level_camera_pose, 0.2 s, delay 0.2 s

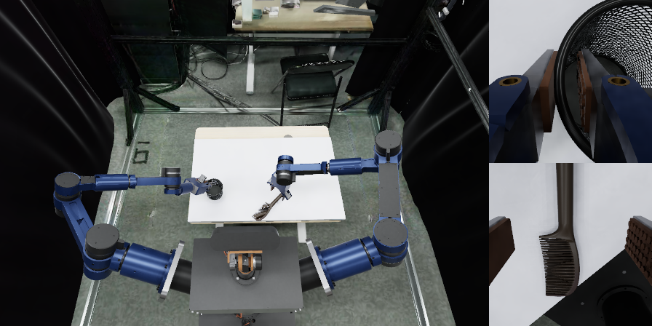R 148 1336 571, 0 100 0, 71 0 -70, 67. L -194 1342 632, 32 81 49, 83 1 -56, 12. Camera 1449, -1 87 49, 100 1 0
R537834393500600500571500430067 L451835408532581549583501444012

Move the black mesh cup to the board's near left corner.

R537848393500600500572500430046 L452840408531582548583501444000
